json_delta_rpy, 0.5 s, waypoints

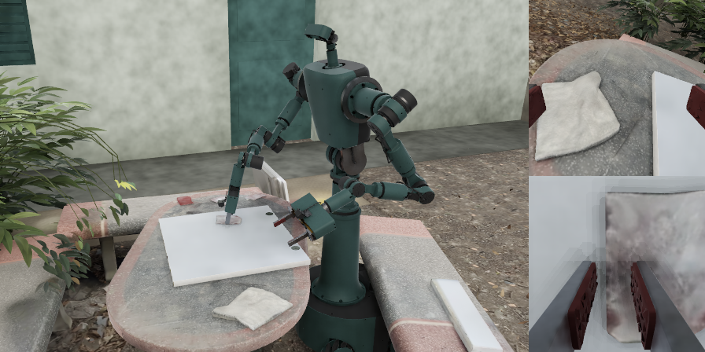R 438 -77 48, 19 -12 -98, -35 -94 5, 19. L 391 427 217, 92 1 -39, 13 -95 27, 86. Camera 912 1682 902, -32 -88 -34, -94 34 0

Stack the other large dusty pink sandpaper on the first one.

{"right": {"position": {"x": -2.9, "y": -24.2, "z": 69.7}, "rotation": {"roll": 0.0, "pitch": -0.1, "yaw": 0.0}, "grip": 0.51}, "left": {"rotation": {"roll": 0.1, "pitch": 0.0, "yaw": 0.1}}}
